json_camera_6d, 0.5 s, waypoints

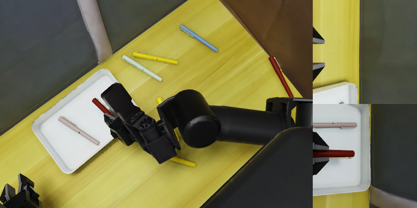R -116 31 775, -56 -19 81, 68 -66 32, 12. L -339 198 717, -44 -38 81, 78 -62 13, 31. Camera 857, 0 -22 -98
{"right": {"position": [-0.116, 0.031, 0.775], "rotation": [-0.470, -0.726, -0.502, 0.683, -0.659, 0.315], "gripper": 0.012}, "left": {"position": [-0.339, 0.198, 0.717], "rotation": [-0.451, -0.687, -0.570, 0.776, -0.617, 0.131], "gripper": 0.031}}

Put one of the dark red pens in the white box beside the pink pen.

{"right": {"position": [-0.216, 0.074, 0.789], "rotation": [-0.578, -0.613, -0.538, 0.485, -0.789, 0.378], "gripper": 0.000}, "left": {"position": [-0.339, 0.198, 0.717], "rotation": [-0.450, -0.687, -0.571, 0.776, -0.617, 0.131], "gripper": 0.030}}
